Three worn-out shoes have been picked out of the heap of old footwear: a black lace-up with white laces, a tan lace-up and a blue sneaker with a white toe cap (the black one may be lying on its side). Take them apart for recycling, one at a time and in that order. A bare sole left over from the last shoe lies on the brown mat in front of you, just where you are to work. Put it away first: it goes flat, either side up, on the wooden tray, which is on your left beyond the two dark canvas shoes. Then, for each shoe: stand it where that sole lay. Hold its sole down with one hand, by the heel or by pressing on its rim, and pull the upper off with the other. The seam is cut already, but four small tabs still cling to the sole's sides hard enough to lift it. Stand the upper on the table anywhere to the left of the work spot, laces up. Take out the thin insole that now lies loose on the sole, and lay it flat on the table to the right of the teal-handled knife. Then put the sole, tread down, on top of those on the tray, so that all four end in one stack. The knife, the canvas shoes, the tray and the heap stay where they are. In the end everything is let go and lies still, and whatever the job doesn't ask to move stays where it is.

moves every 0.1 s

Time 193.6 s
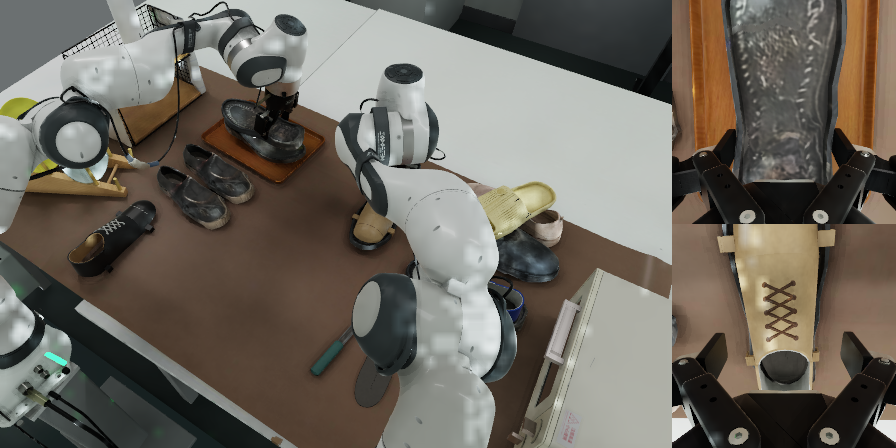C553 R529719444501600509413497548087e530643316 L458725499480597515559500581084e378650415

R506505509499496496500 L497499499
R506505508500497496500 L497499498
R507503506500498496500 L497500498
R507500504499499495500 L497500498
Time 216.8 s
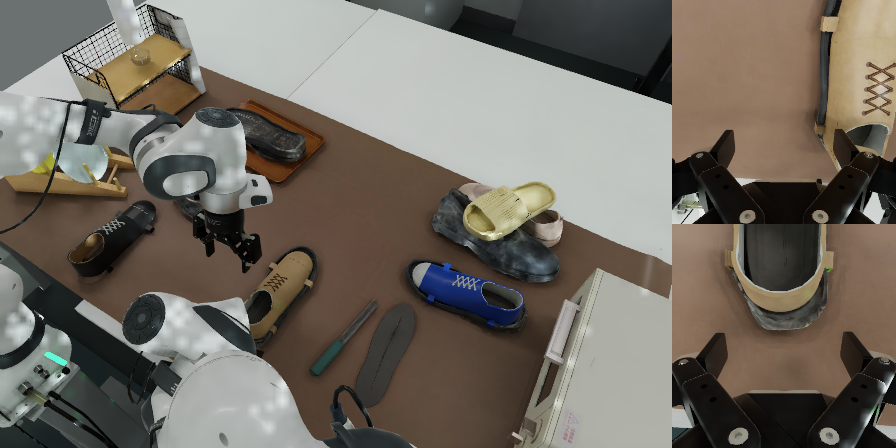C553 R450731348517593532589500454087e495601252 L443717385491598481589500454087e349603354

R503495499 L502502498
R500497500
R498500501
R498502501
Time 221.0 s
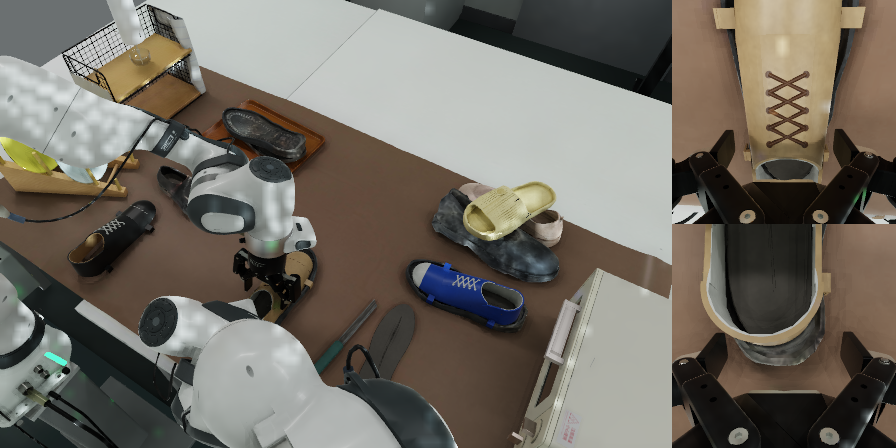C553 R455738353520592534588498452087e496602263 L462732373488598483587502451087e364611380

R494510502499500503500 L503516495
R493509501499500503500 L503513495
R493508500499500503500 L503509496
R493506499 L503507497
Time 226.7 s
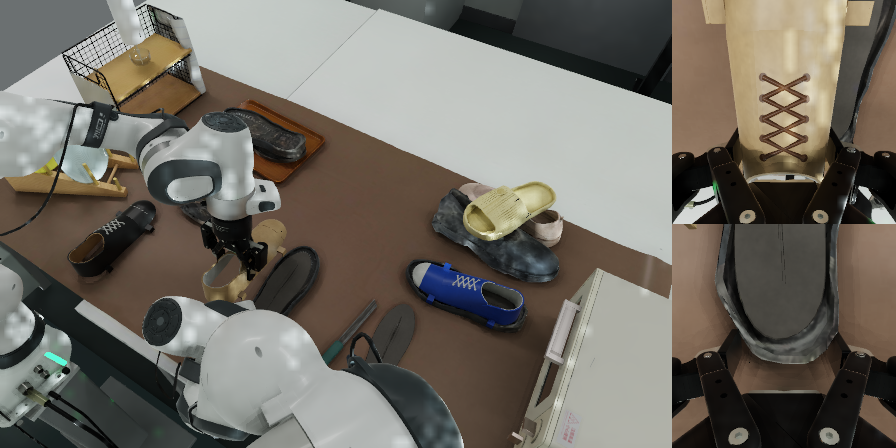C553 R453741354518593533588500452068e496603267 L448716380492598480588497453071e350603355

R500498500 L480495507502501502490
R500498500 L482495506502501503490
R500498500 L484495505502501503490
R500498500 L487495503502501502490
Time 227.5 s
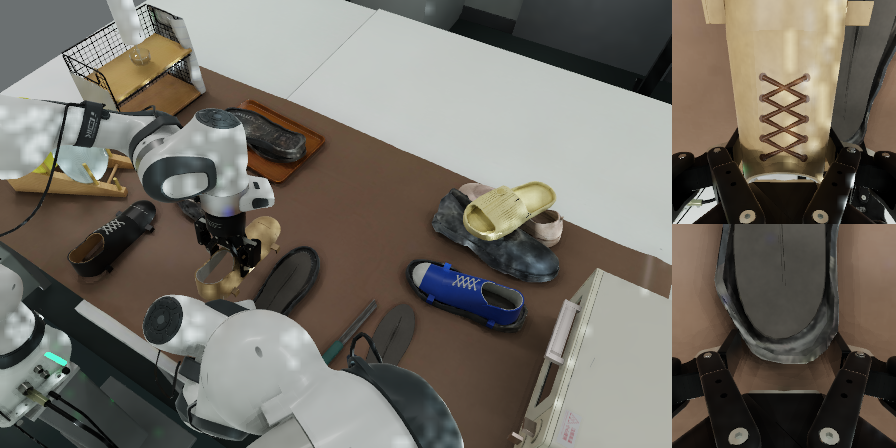C553 R453741354517593532588500452068e496603267 L444715382491598480588498453071e349603352

R500498500 L493497500
R500498500 L497498499
R500498500 L499499498
R500498500 L501500498
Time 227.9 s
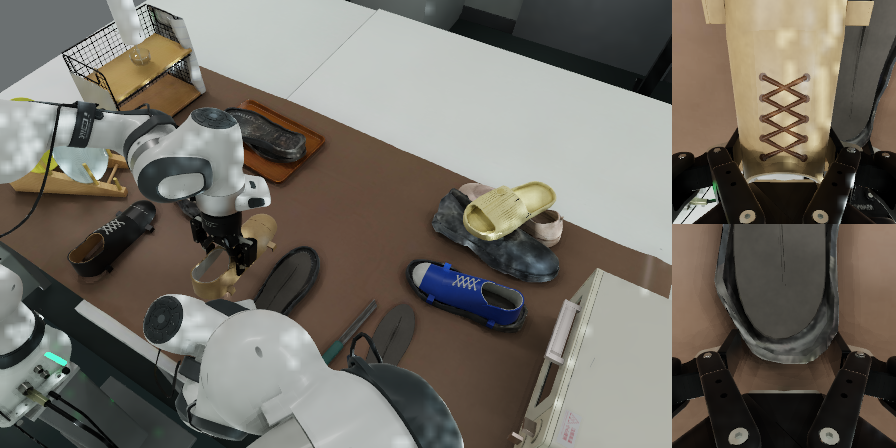C553 R453741354517593532588500452068e496603267 L442714382490598482588500452071e347603349

R500498500 L501501499
R500498500 L501501499
L502501500
L502501499
L502501499
L502501499
L502501499
L502501499
L502501499
L502501499
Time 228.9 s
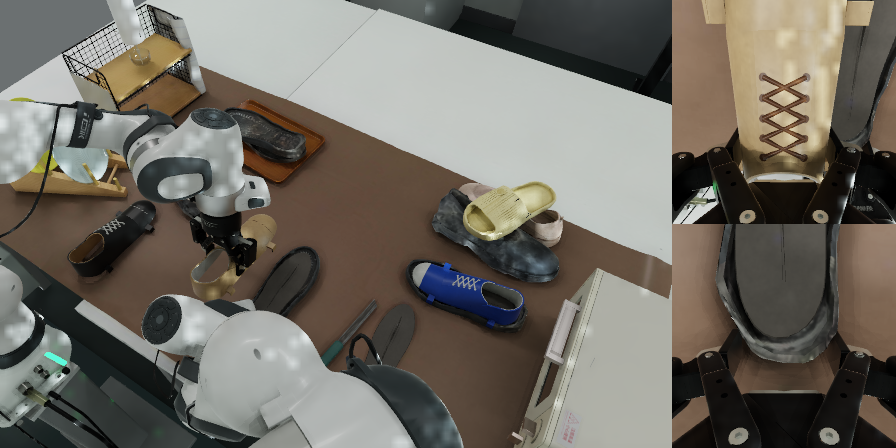C553 R453740354517593532588500452067e496602266 L442714382490598482588500452071e347603349

R502499500501500499514 L487503499
R501498500501500499508 L472504499500499500490
R501497500500500500508 L458505499
R501498500 L461502502504499500490
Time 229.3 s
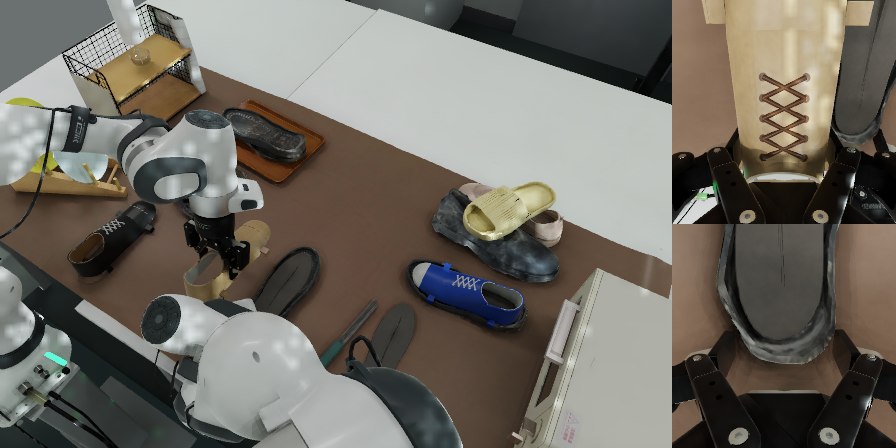C553 R453739354518593533588500452076e496602265 L437717381490597477588498453071e346603347

R500499499 L456499503507499499490
R500501498 L452498503508499499490
R499503497 L446499503507499499490
R499504497 L455498504507499499490
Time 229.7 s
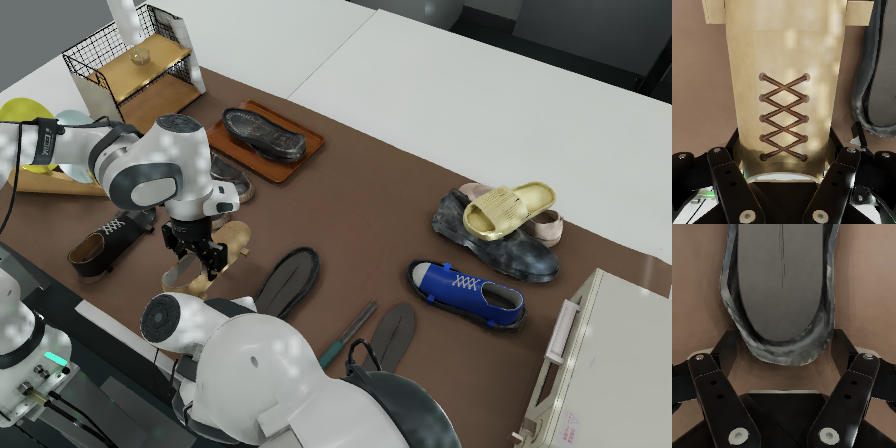C553 R453739355518593533588500452075e496602264 L426718381491597479588498453071e340604337

R498494495 L454500506506499499490
R497484493 L453501507506500499490
R496474492 L448503508505500499490
R498476494 L458502507505499499490
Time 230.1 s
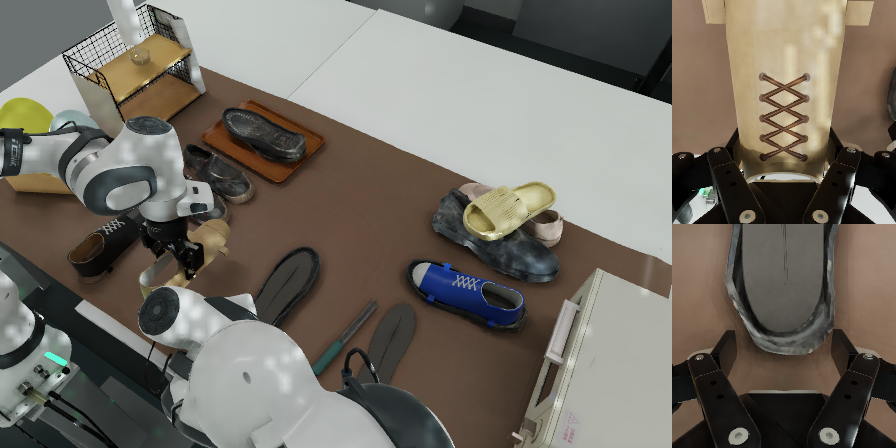C553 R452736353516594531588500452075e495602262 L416719382491598481588499453071e334606329

R503479500499500500500 L458502509505499499490
R507485507495500502500 L456503511505499499490
R510489513492500504500 L451504513505499499490
R507494514493500504500 L460503511504499499490
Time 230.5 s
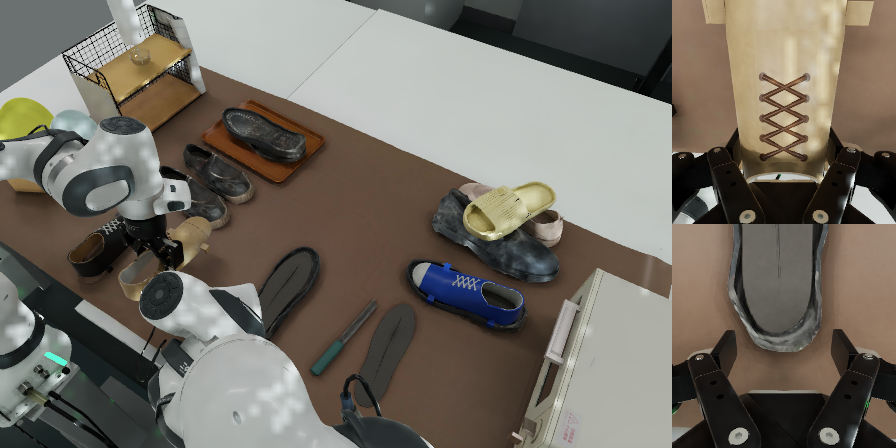C553 R453730353515595528588500452075e495601255 L405720385491598482589499454071e329608322

R507497521491501505500 L460507512505499499490
R507501526488501507500 L460511514505500499490
R508503532485501508500 L457516517506500499490
R510507540482501510500 L462526517506500499490
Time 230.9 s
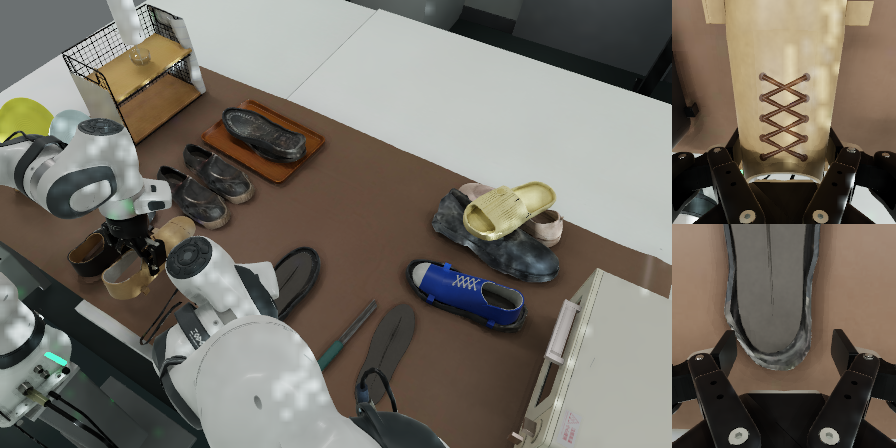C553 R458726359510598518587500451075e497601258 L393725388493598482589498455071e325611318

R510510544481501510500 L470532516506500500490
R509513544482501510500 L477533513505500500490
R504514535486501508500 L485524510504500500490
R499521524491501505500 L492519507503500500490
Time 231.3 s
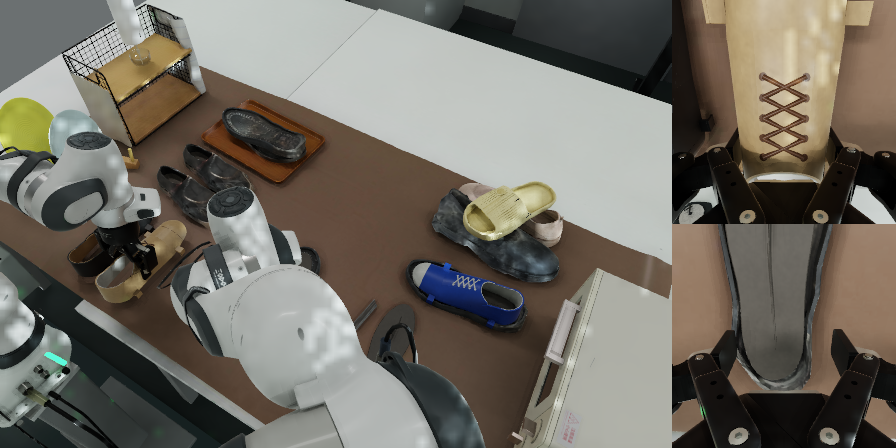C553 R463726368503600505587500451075e500603269 L387732391493599485589499455071e325611318

R496525514494501503500 L497515506
R496525508496501502500 L499513505
R498523507 L499513505
R498520508 L499512505
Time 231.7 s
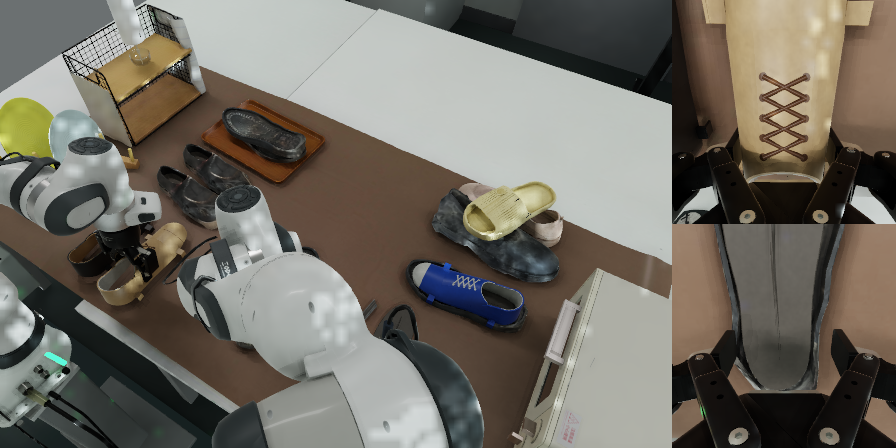C553 R462731369500600500587500450075e501605275 L387736391494599485589499455071e326609320

R499518510 L499510505
R499518510 L499509505
R500519510 L499508505
R501518510 L498507505
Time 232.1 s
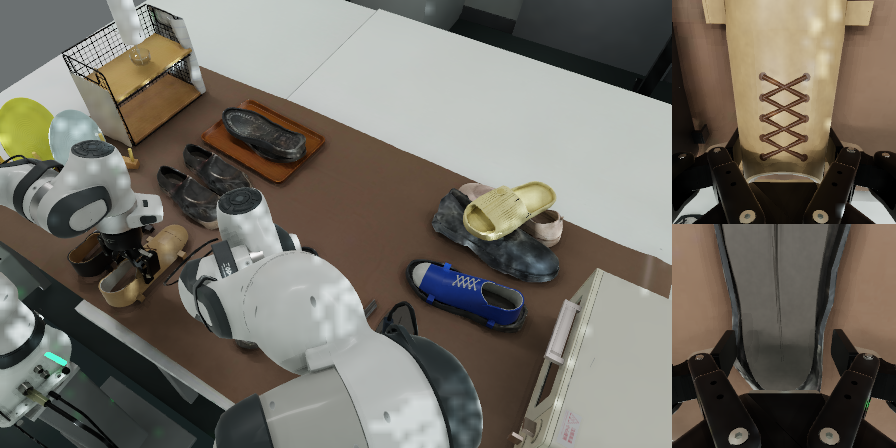C553 R461733369499600499587500450075e501605277 L387737391494599485589499455071e327609322

R501517510 L498506505e510502495
R502517509 L498505505e510503493
R502517510 L497504506
R503517510 L496503507503500501490
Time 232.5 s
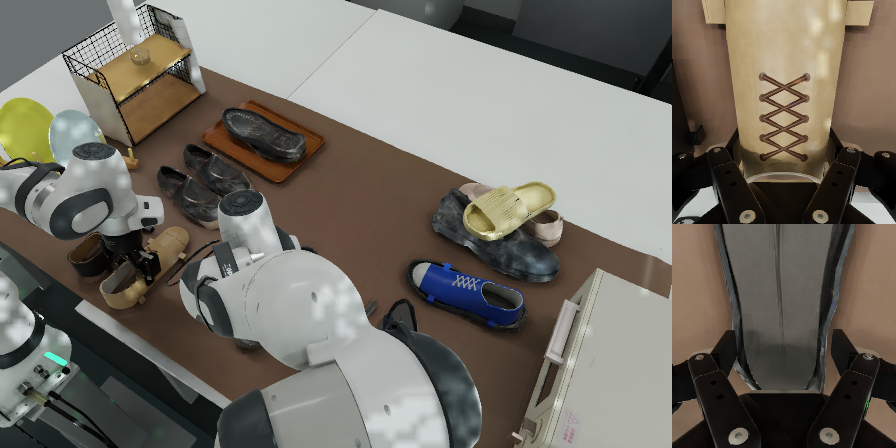C553 R461734369499600499587501450075e501605278 L387738390494599484589499455071e328609322

R503516509 L497502507503500501490
R503515509 L497501506
R503514509 L498501504
R504513509 L498500502
